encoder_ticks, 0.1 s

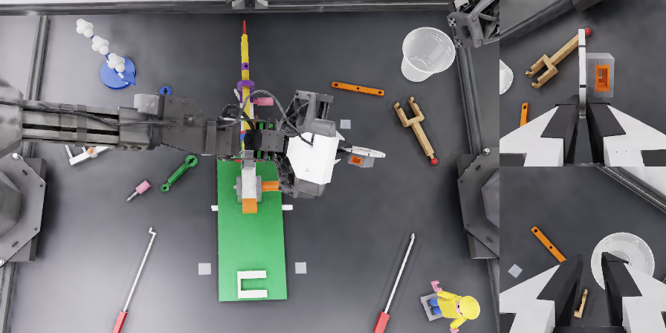R joints -55 -38 41 -1 48 0, 237 -300 261, 53 37 -76, 58 -81 1, 14. L joints 5 24 6 22 1 10, 66 -142 153, 10 -85 -51, -87 18 -45, 4. Camera -156 -7 800, 29 1 -96, -1 -100 -1
1425,1612,2509,2038,2591,2052,14,2109,2317,2113,2299,2064,2157,4

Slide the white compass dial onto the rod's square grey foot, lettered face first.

1425,1612,2509,2038,2591,2052,15,2107,2250,2238,2338,1924,2036,0
